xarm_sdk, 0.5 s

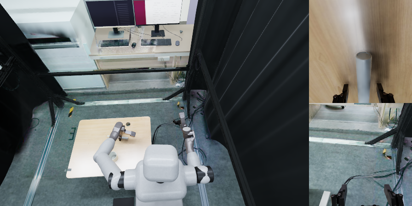R 572 -229 152, 80 13 -58, 14 -99 -3, 70. L 476 354 21, 4 14 -99, -98 18 -1, 53. Camera -128 26 1499, 56 -2 -83, -6 -100 -1
right.set_servo_cartesian([572.2, -228.7, 152.4, -176.7, -54.4, 5.4])
right.set_gripper_position(850)
left.set_servo_cartesian([476.1, 353.8, 20.6, -179.5, 8.6, -100.3])
left.set_gripper_position(644)

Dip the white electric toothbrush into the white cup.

left.set_servo_cartesian([474.0, 353.2, 15.0, -179.9, 8.4, -100.6])
left.set_gripper_position(0)
